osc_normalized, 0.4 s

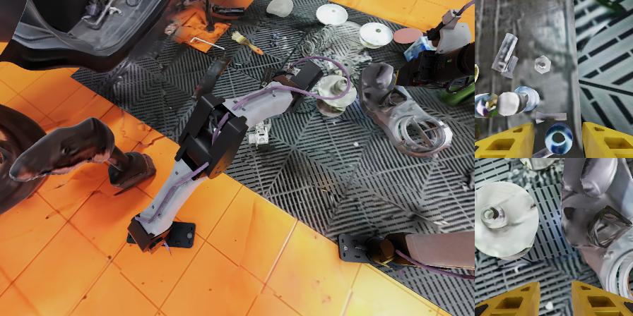R 428 -334 198, 46 -2 -89, -5 -100 0, 23. L 498 -51 19, 63 -2 -77, -20 -97 -14, 34. Camera 75 68 565, 30 5 -95, 7 -100 -3

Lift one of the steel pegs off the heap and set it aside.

[0.000, 0.000, 0.000, 0.000, 0.000, 0.000, 0.53, -0.006, -0.009, 0.001, 0.004, -0.004, -0.005, 1.00]
